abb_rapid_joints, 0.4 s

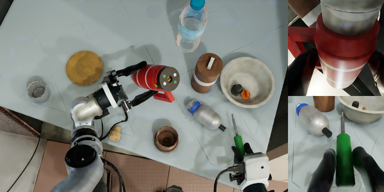R joints -55 -91 128 -11 72 -52 -16, 263 -236 49, 88 25 -39, 30 -95 6, 18. L joints -60 -11 118 55 -85 78 67, 386 7 116, 57 -82 9, 63 50 59, 59. Camera 87 -28 937, 30 4 -95, 15 -99 0
T_ROB_R: MoveAbsJ [-54.6,-90.7,127.7,-11.0,72.2,-52.1,-15.7], vmax, fine, tool0;
T_ROB_R: g_MoveTo 17.7;
T_ROB_L: MoveAbsJ [-60.4,-10.9,117.8,55.3,-84.5,77.8,67.4], vmax, fine, tool0;
T_ROB_L: g_MoveTo 58.8;

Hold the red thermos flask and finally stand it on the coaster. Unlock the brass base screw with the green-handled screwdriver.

T_ROB_R: MoveAbsJ [-41.6,-81.9,120.7,-3.1,78.2,-57.8,-17.3], vmax, fine, tool0;
T_ROB_R: g_MoveTo 5.0;
T_ROB_L: g_MoveTo 46.2;
